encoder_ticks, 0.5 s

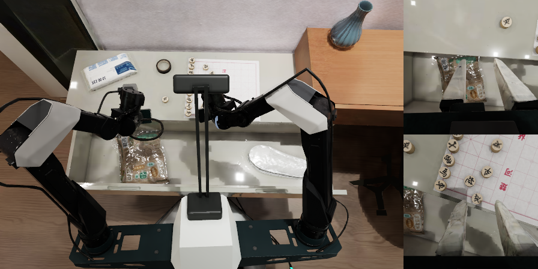R joints 54 106 -64 -14 -43 10, 364 -41 376, 58 14 -80, 24 -97 1, 40. L joints -36 80 -39 -15 34 -17, 344 212 402, 57 2 -82, 3 -100 0, 40. Camera -27 -2 1230, 32 0 -95, -4 -100 -1
2664,3254,1325,1888,1562,2167,40,1633,2960,1600,1879,2435,1853,40

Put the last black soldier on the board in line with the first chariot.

2672,3361,1229,1773,1612,2027,41,1832,2851,1712,1797,2242,1982,41
